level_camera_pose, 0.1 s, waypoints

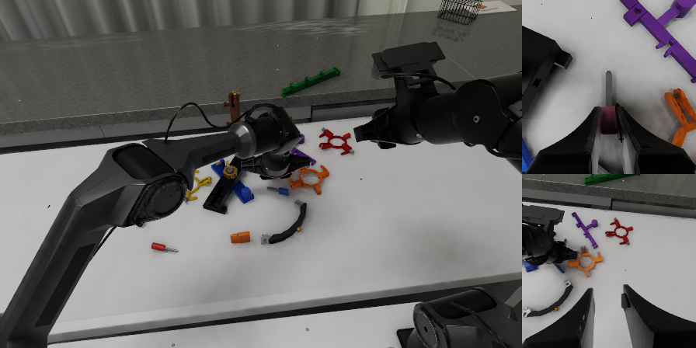R 175 338 438, -17 71 68, 96 -2 26, 23. L 9 566 588, -3 85 53, 100 0 7, 13. Camera 582, -3 70 72, 100 4 0
R544585359483571568596498526023 L502642397497585553600500507013

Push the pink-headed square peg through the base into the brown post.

R544584359484572568597498526023 L502641397497585553600499506025
